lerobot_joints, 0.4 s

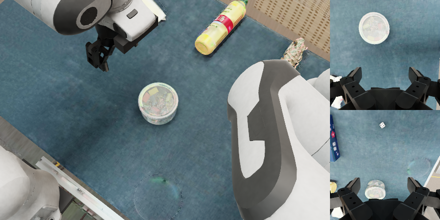R joints 14 -24 -1 -155 22 130 37, 361 -116 232, -4 30 -95, -99 -11 0, 85. L joints -3 -27 -1 -157 0 129 48, 359 225 222, -2 1 -100, -99 13 2, 85. Camera 55 -116 902, 34 24 -91, 58 -82 0
{"right_j1.pos": 13.9, "right_j2.pos": -24.4, "right_j3.pos": -1.4, "right_j4.pos": -155.0, "right_j5.pos": 22.5, "right_j6.pos": 130.0, "right_j7.pos": 36.7, "right_grip.pos": 100, "left_j1.pos": -2.7, "left_j2.pos": -26.7, "left_j3.pos": -1.4, "left_j4.pos": -157.1, "left_j5.pos": -0.1, "left_j6.pos": 129.1, "left_j7.pos": 48.4, "left_grip.pos": 100}

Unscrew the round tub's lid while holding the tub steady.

{"right_j1.pos": 20.1, "right_j2.pos": -13.9, "right_j3.pos": -3.3, "right_j4.pos": -152.4, "right_j5.pos": 35.7, "right_j6.pos": 135.1, "right_j7.pos": 26.9, "right_grip.pos": 100, "left_j1.pos": -4.0, "left_j2.pos": -19.5, "left_j3.pos": -1.5, "left_j4.pos": -157.4, "left_j5.pos": -0.6, "left_j6.pos": 136.7, "left_j7.pos": 50.6, "left_grip.pos": 100}
